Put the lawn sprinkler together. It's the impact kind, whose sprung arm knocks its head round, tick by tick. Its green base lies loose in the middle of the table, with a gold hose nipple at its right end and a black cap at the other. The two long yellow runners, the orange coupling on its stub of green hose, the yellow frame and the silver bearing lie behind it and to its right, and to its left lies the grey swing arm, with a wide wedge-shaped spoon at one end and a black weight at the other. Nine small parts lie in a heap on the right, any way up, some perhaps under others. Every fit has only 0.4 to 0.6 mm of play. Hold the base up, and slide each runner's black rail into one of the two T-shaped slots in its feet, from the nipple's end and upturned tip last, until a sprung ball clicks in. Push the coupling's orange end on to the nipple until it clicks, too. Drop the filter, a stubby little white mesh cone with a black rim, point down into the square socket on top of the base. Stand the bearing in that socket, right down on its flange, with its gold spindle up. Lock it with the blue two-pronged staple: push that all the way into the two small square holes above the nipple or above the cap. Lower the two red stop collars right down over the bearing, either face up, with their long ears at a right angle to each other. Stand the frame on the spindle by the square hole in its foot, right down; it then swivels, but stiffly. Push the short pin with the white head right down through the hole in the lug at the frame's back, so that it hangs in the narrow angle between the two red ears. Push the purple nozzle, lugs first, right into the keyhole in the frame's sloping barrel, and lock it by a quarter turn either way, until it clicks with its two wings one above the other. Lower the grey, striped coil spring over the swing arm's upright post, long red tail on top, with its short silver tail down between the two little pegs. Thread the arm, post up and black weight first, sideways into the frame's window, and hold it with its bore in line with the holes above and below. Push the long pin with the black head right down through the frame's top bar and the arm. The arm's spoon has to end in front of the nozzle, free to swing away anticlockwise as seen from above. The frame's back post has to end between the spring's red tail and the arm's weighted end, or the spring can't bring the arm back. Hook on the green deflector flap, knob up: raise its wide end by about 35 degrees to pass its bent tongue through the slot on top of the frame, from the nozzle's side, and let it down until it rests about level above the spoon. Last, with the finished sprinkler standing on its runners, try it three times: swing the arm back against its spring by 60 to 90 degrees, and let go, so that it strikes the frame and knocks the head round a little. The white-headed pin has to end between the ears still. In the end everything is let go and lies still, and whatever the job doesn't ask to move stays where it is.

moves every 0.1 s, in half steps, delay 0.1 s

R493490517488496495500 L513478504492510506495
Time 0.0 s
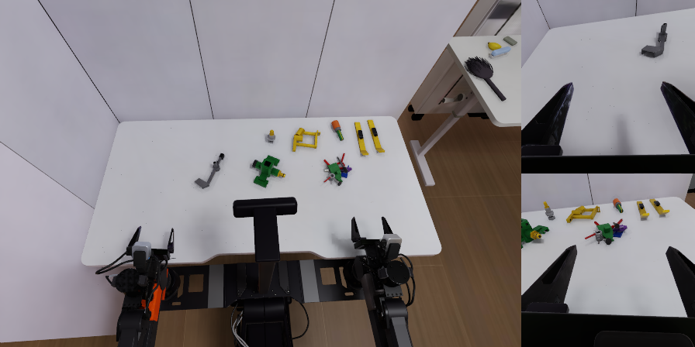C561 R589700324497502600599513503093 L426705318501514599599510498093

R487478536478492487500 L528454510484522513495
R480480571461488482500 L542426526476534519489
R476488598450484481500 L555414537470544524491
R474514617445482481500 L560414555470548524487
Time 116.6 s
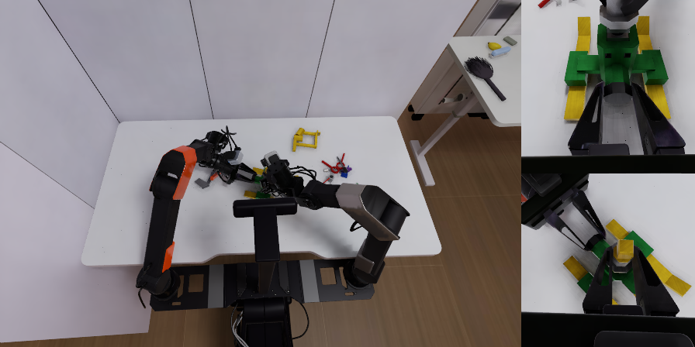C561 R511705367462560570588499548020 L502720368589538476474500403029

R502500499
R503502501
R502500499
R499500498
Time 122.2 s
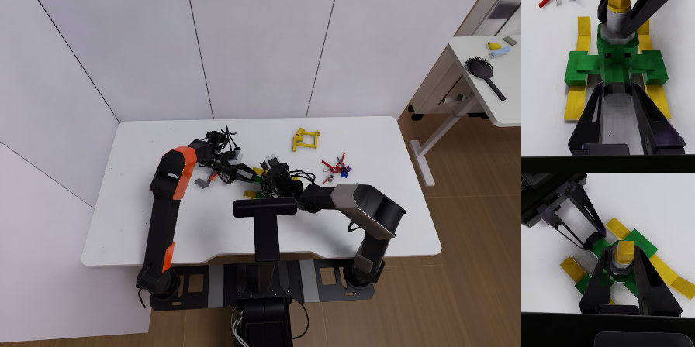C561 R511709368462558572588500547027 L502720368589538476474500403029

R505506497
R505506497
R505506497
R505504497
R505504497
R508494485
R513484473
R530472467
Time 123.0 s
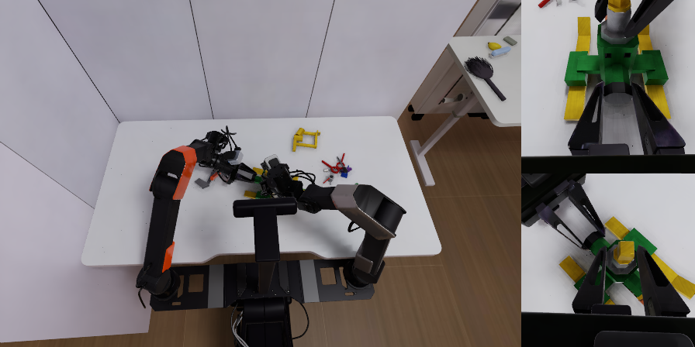C561 R512709367462559572588499547031 L502720368589538476474500403029

R541462466500502500500
R571456490502506504500
R587442516506510508500
R609446525506514508500
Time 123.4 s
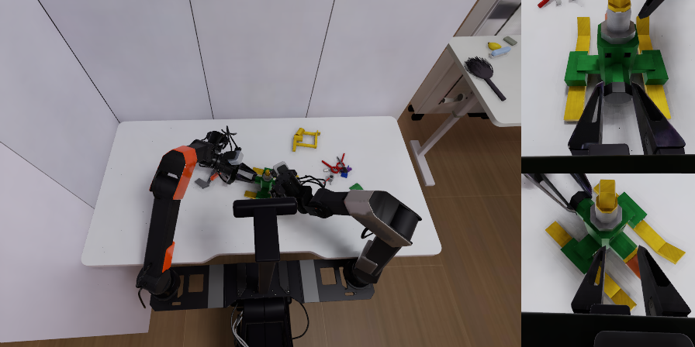C561 R523711360468567567588495547032 L502720368589538476474500404029

R613452519506516508500
R610462527506518508495
R603470539506518508495
R603484553505520506500
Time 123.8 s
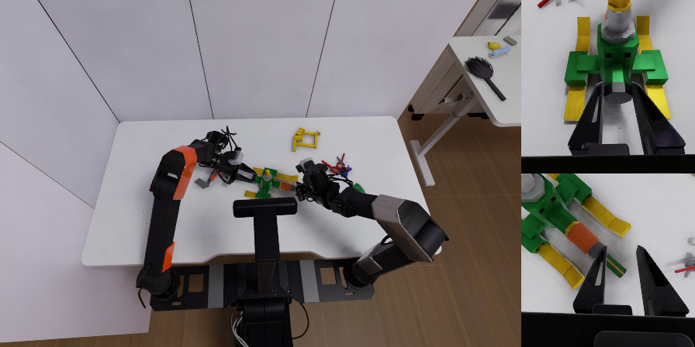C561 R544711362474570566591495540029 L502720368589538476474500404029

R606494558505522506500
R610500556505524506500
R613498554505524506500
R618498545507522505500
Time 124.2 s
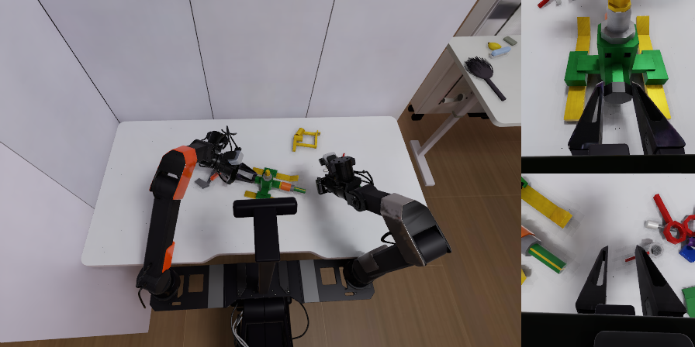C561 R564715368481574565595498531027 L502720368589538476474500404029

R623498538509524504500
R607494528510522502500
R589488524510518502500
R552480523512510501500
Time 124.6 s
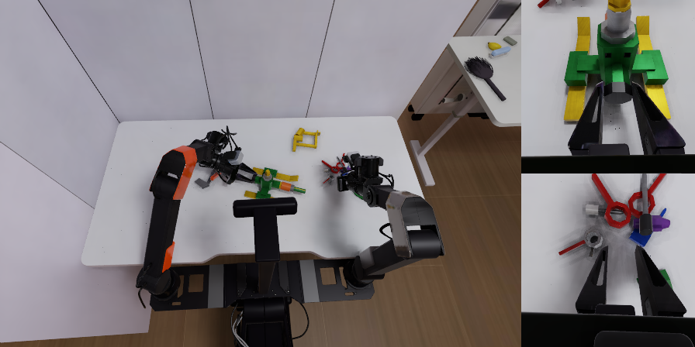C561 R583720371486575565598501519027 L502720368589538476474500404029

R525474523513506500500
R506472521513502500500
R503470523515500499500
R503470523514500497500
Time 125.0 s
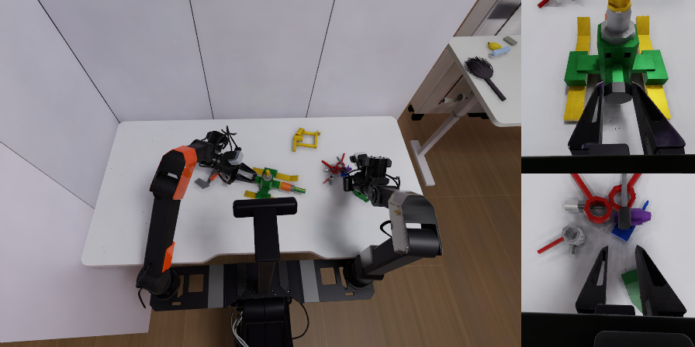C561 R588721371488575565599502516027 L502720368589538476474500404029

R503470523513500498500
R502476517511500499500
R502482513508500498500
R501490506
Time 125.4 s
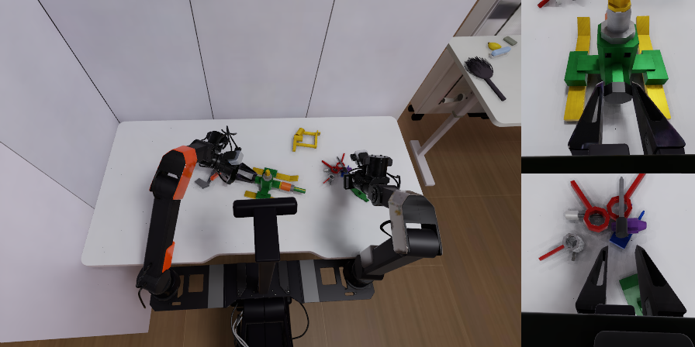C561 R588719373488573567599501516027 L502720368589538476474500404029

R499494503
R501496502
R500498500
hold
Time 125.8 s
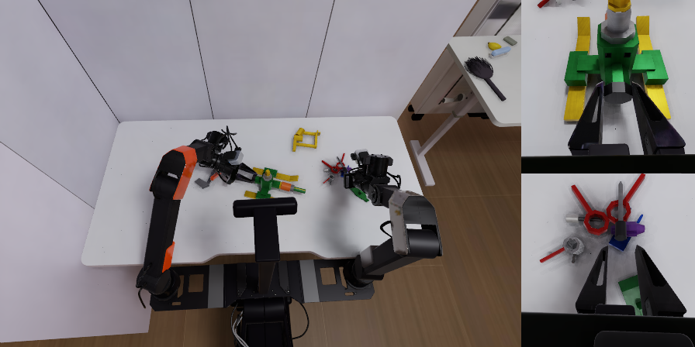C561 R588718373488572568599500516027 L502720368589538476474500404029

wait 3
R497508511504502503500
R494518523505502504500
R494530523502502504500
R492540520
R493534513
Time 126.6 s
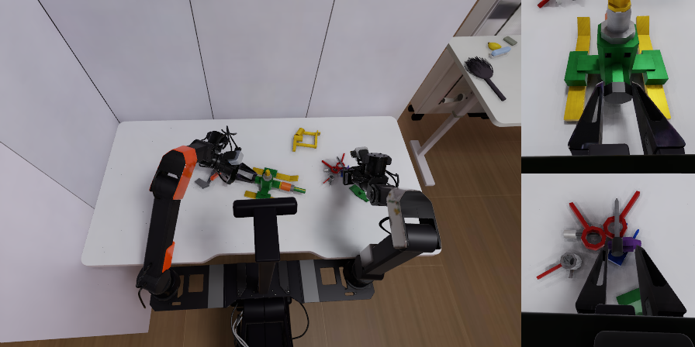C561 R588718378489567573599500515027 L502720368589538476474500404029

R493528508
R496522505
R495518503
R496514500
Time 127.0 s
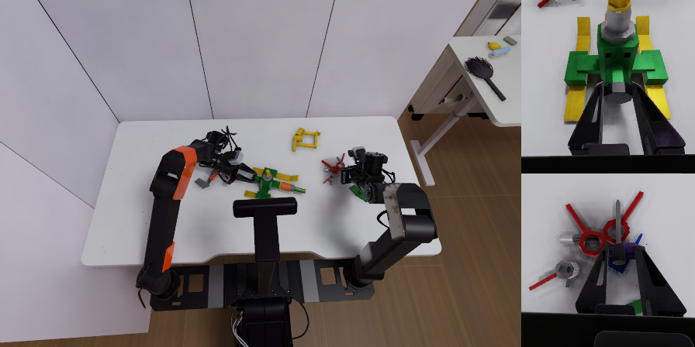C561 R587721380489568572599500515027 L502720368589538476474500404029

R496512497
R498510496
R498508496
R498506496498500501487
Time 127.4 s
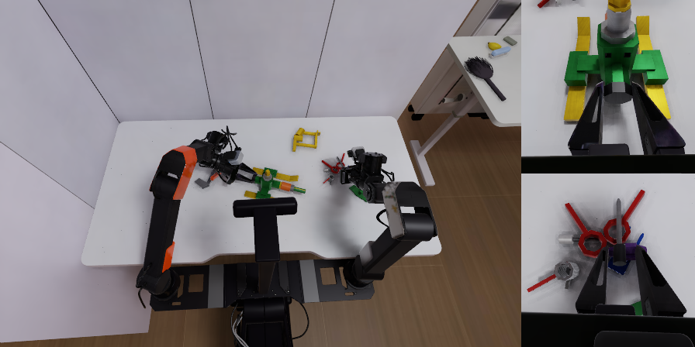C561 R587722380489568572599501515027 L502720368589538476474500404029

R497504499500500500487
R499504498500500500492
hold
hold
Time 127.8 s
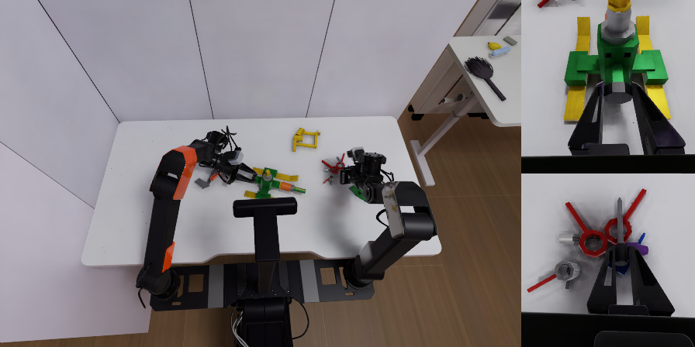C561 R587722380489568572599501515015 L502720368589538476474500404029

hold
hold
R500500500500500500486
R500500500500500500486
R500500500500500500488
